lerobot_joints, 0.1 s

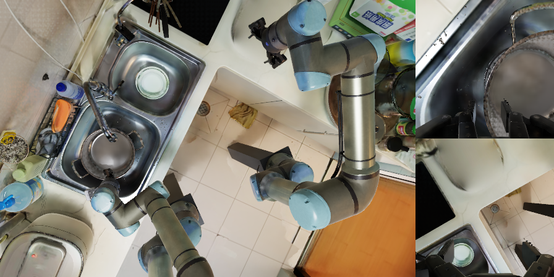R joints 82 -85 70 -76 -90 -107, 533 -200 626, 0 0 -100, -99 -17 0, 88. L joints 103 -92 146 -146 -91 113, 287 459 217, 3 0 -100, 99 -17 3, 36. Camera 474 201 1553, -14 -14 -98, -39 -90 19
{"right_j1.pos": 82.0, "right_j2.pos": -84.9, "right_j3.pos": 70.2, "right_j4.pos": -76.0, "right_j5.pos": -89.9, "right_j6.pos": -107.2, "right_grip.pos": 100, "left_j1.pos": 102.7, "left_j2.pos": -91.5, "left_j3.pos": 145.6, "left_j4.pos": -146.0, "left_j5.pos": -91.0, "left_j6.pos": 113.1, "left_grip.pos": 41}

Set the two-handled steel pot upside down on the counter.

{"right_j1.pos": 82.0, "right_j2.pos": -84.9, "right_j3.pos": 70.2, "right_j4.pos": -76.0, "right_j5.pos": -89.9, "right_j6.pos": -107.2, "right_grip.pos": 100, "left_j1.pos": 102.5, "left_j2.pos": -84.4, "left_j3.pos": 147.5, "left_j4.pos": -154.8, "left_j5.pos": -91.0, "left_j6.pos": 112.9, "left_grip.pos": 41}
